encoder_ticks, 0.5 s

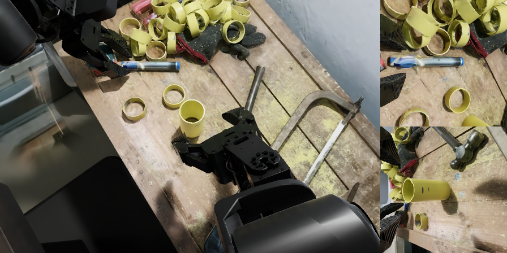R joints -58 -57 75 -133 123 -48 -11, 330 -11 140, 12 65 -75, -98 18 0, 78. L joints 26 20 1 -138 -33 64 -60, 306 244 19, 40 -31 -87, -61 -79 0, 39. Camera 198 -149 707, 18 24 -95, 80 -60 0
1384,1395,2900,536,3446,1496,1927,78,2339,2273,2058,482,1673,2776,1368,39

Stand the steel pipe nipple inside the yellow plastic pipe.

1412,1357,2905,576,3510,1660,1810,45,2338,2286,2063,443,1674,2799,1335,0
